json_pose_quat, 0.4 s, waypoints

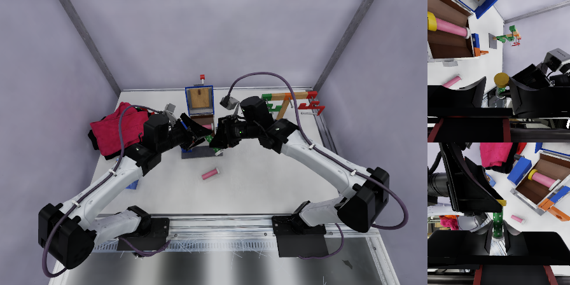R 243 18 257, 27 82 -50, 63 -54 -56, 22. L 277 54 257, 63 -68 -37, 1 -47 88, 55. Camera -114 14 860, 51 1 -86, -1 -100 -2
{"right": {"position": [0.243, 0.018, 0.257], "rotation": [0.413, -0.834, -0.238, -0.278], "gripper": 0.022}, "left": {"position": [0.277, 0.054, 0.257], "rotation": [0.484, 0.809, 0.174, 0.285], "gripper": 0.055}}

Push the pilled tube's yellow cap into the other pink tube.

{"right": {"gripper": 0.000}, "left": {"position": [0.283, 0.051, 0.266], "rotation": [0.492, 0.798, 0.176, 0.300], "gripper": 0.054}}
